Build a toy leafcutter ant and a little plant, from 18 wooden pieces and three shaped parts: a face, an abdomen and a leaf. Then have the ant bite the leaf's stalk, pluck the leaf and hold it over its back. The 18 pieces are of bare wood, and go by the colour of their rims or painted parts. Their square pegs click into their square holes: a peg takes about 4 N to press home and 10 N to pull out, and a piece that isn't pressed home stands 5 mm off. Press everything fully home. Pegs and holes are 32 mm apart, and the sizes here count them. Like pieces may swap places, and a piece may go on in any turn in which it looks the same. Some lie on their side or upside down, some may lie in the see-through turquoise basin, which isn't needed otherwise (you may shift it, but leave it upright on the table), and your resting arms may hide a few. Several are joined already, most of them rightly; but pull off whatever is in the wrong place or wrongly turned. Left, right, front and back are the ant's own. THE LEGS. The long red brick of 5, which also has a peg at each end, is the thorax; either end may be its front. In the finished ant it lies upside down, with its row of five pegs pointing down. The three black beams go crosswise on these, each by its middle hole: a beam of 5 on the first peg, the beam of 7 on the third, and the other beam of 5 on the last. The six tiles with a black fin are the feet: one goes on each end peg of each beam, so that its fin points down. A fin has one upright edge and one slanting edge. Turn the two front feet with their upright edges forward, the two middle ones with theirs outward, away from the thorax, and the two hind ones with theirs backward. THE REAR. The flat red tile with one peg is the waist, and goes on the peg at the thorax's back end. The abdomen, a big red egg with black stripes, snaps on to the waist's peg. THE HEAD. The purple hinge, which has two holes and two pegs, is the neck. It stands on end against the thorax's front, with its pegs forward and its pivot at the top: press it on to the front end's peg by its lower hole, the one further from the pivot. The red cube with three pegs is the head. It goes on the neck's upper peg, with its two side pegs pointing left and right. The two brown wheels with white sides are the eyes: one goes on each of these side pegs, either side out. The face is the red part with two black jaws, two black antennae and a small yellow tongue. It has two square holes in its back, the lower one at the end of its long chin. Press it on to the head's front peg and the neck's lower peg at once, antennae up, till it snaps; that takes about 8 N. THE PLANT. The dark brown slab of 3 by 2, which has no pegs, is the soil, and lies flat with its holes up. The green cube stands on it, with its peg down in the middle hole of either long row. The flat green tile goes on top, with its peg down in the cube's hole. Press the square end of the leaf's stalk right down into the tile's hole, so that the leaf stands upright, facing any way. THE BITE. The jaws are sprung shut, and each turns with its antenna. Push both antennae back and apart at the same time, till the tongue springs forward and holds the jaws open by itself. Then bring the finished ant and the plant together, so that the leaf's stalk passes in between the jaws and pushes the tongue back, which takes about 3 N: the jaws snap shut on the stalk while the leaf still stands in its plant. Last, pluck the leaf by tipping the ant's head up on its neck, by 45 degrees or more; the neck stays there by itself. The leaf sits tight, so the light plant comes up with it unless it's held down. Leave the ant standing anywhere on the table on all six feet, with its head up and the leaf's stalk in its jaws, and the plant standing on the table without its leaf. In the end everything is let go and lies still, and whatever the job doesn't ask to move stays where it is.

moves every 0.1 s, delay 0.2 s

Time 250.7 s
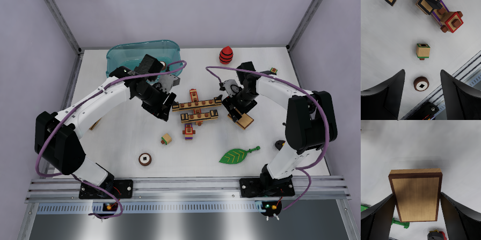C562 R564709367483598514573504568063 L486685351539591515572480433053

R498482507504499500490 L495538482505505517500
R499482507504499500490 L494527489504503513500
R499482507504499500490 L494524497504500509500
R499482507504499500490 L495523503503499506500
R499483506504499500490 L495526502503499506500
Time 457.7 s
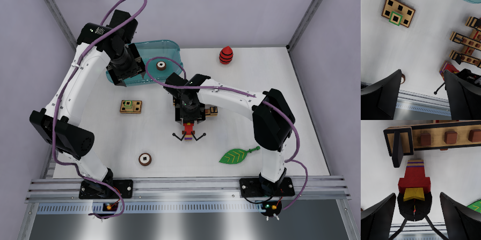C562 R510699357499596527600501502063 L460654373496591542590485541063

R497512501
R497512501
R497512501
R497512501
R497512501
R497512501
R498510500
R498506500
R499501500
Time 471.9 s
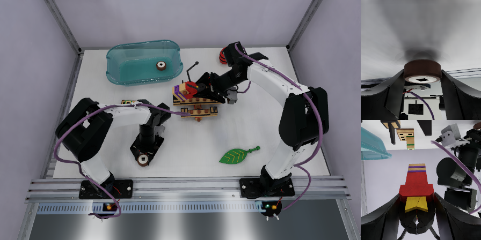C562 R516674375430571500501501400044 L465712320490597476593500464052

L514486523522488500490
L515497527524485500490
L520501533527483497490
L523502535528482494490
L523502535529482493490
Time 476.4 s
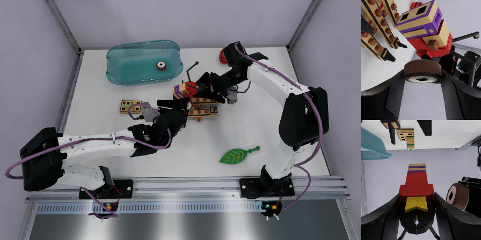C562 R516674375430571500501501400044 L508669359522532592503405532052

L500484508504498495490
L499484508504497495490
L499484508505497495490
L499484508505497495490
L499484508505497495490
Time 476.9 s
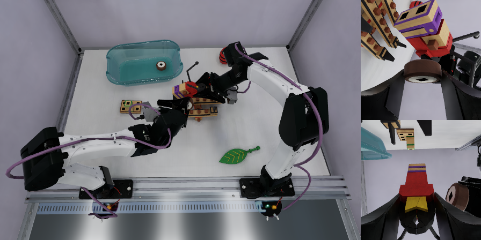C562 R516674375430571500501501400044 L509669359522532592503405532052

L499484508505497495490
L499484508505497495490
L499484508505497495490
L499486507504497496490
L499488506504498497490
L499491504503498498490
L499493504502498499490
L498495503
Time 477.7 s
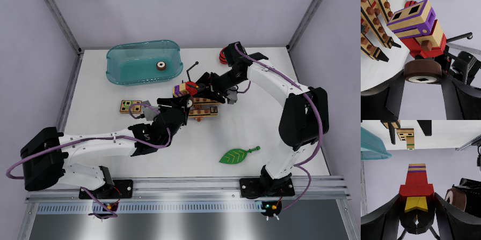C562 R516674375430571500501501400044 L509666360522529593499405530052

L498495503
L498495503
L498495503
L498495503
L498495503
L498495503
L499495502
L500495502
L500496501
L501496500
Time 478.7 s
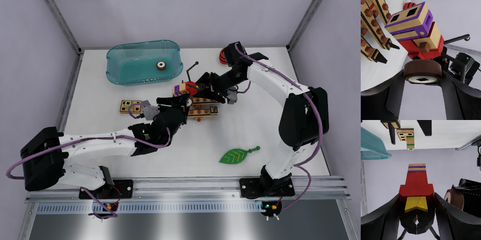C562 R516674375430571500501501400044 L508666360521528594498404529052

L501496500
L501496505
L501497508501499500490
L501497510501498500490
L503497509
L504493508501499499490
L504490510501498498490
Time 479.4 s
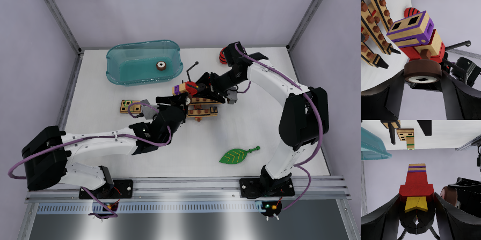C562 R516674375430571500501501400044 L507668363518529594500405530052

L505488508
L505488506
L504489505
L504489504
L505489503
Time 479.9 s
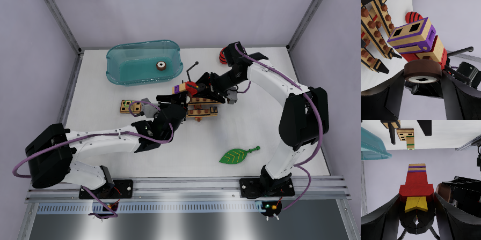C562 R516674375430571500501501400044 L507669365516529594500405530052

L505489503
L505489502
L505489502
L505489502
L505489502
L505489502
L505489502
L504491502
L503494501
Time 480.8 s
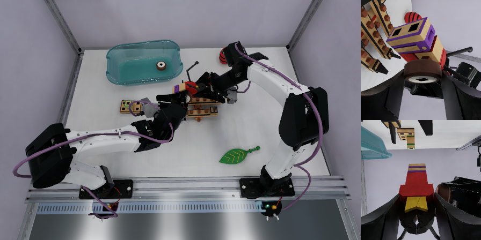C562 R516673375430571501501501400044 L507667366516529594499404529052

L502498500
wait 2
L502500501
L502501503501503501490
R500500497499499500490 L501500504501502500490
R499500494498498500490 L500499504
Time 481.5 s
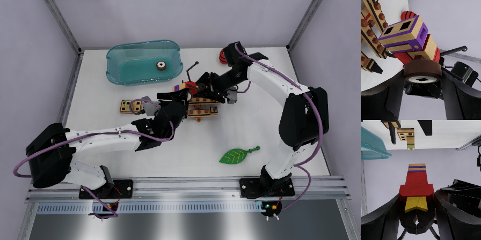C562 R516674375430571500500501400044 L508666367516528595499404528052

R498499492498497501490 L498502503501500500490
R497497491497496502490 L496505503500499500490
R496494490498496503490 L493511503499498502490
R495491490498496504490 L491518502498498504490
R494487491499495506490 L489524501497498507490
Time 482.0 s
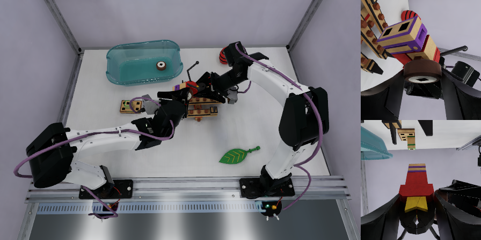C562 R516674376430571501500501400044 L508666367517528595500404528052

R493483490500495507490 L487531500496498509490
R493481490500495508490 L486535500495498510490
R492479491500495508490 L484538499494498512490
R492478490501495509490 L484539499494498512490
R492478490501494509490 L483538499494498512490
R491478490501494509490 L483537499495498512490
R491478489501494508490 L483536499496498512490
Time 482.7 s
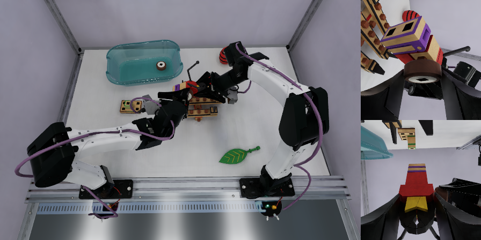C562 R517673376429571501500501400044 L508667367517528594501404529052

R491479489501494508490 L484535501500499511490
R492480489500494508490 L484534502504500511490
R492482489500494507490 L485532504507501510490
R492483489500494507490 L487529504509501510490
R492485488500494506490 L488525505511501509490
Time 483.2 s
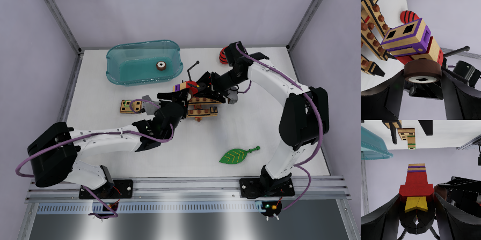C562 R517673376430571501500500400044 L508667367519522596500403522052

R493488487499494505490 L489520506512501507490
R493491485498494504490 L489516507512501506490
R492493483497494504490 L489511507512501505490
R491496476495492503490 L486506509510499504490
R491498469492490503490 L484502511509497502490
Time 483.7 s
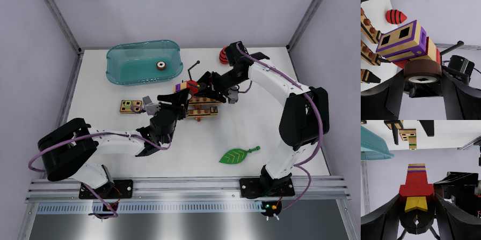C562 R517673377430571502499501400044 L508668369522504597499400504052

R491498468492490503490 L485503509506496502490
R490499462490488503490 L482502511504494501490
R490499457488487503490 L480501511502493501490
R489499454487486503490 L478500512501492501490
R489499451486485503490 L477499513501491500490
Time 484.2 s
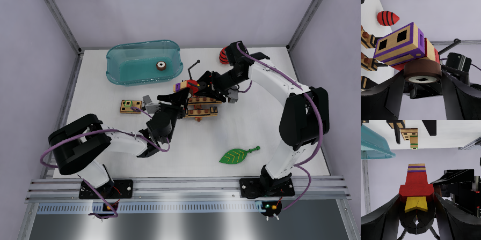C562 R517673377430571502498502400044 L508668370523498597500400498052

R489500448486485503490 L475499514501490500490
R488500445485484503490 L474498515501490500490
R488500445485484503490 L474498516501489500490
R488500443484483503490 L473497516500488499490
R488499440483483504490 L472497517499487499490
R488499440483483504490 L472497517499487499490
R488499441483483504490 L472497516499487499490
R488499441483483504490 L472497516499487499490
R488499441483483504490 L472497517499487499490
R488499441483483504490 L472497517499487499490
